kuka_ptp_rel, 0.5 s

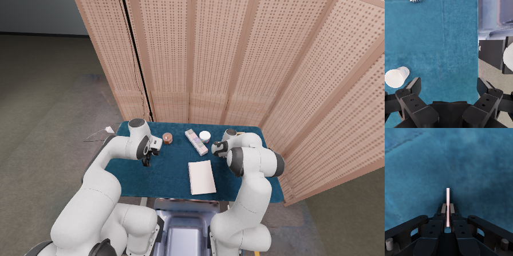R joints -7 28 6 -127 -7 154 57, 548 -249 20, 0 -1 -100, -99 12 0, 3. L joints -1 -42 0 -154 -1 112 46, 321 241 306, -2 -1 -100, -100 2 2, 85. Camera -75 -27 1141, 62 4 -78, 10 -99 3

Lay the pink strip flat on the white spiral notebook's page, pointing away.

R: PTP_REL {A1 0.11, A2 -7.24, A3 1.46, A4 -4.80, A5 0.97, A6 -2.41, A7 -0.40}
R: GRIP(0.0)
